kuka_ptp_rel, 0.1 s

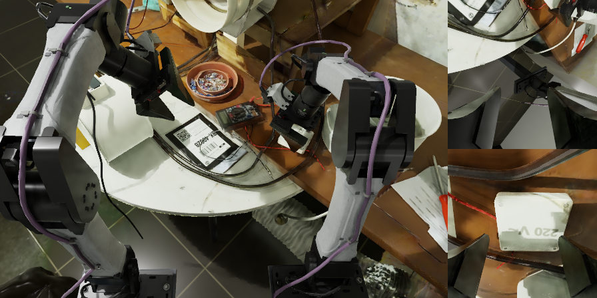R joints -3 112 84 -57 -12 -60, 369 -221 31, 10 21 -97, 85 -53 -3, 87. L joints -3 96 100 -77 37 -17, 306 84 231, 20 -62 -76, 7 -77 64, 56. Camera -118 5 697, 56 -2 -83, -3 -100 0

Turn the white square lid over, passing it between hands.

R: PTP_REL {A1 -0.02, A2 -0.07, A3 0.92, A4 -1.15, A5 -0.03, A6 -0.02}
R: GRIP(87.0)
L: GRIP(56.4)
